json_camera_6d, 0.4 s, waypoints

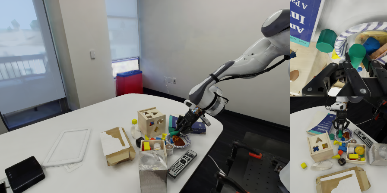R 195 220 934, -56 77 31, 24 51 -83, 29. Camera 612, -4 -93 -37
{"arm": {"position": [0.195, 0.220, 0.934], "rotation": [0.795, 0.386, 0.468, 0.239, 0.509, -0.827], "gripper": 0.029}}

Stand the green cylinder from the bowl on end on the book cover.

{"arm": {"position": [0.207, 0.171, 0.920], "rotation": [0.844, 0.309, 0.439, 0.246, 0.504, -0.828], "gripper": 0.000}}
